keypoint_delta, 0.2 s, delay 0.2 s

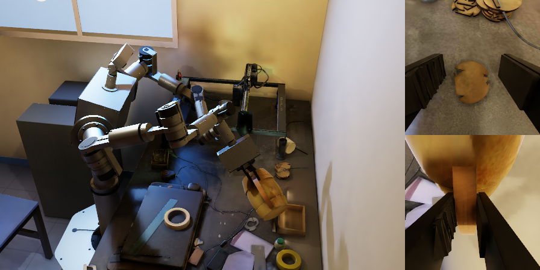R 202 1047 1230, 53 79 -31, 85 -48 23, 19. L 238 1230 1529, 63 77 12, 18 0 -98, 64. Camera 1265, 0 56 83, 100 0 0

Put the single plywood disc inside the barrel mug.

R500500500516491504484509496 L503515502500500505501500496
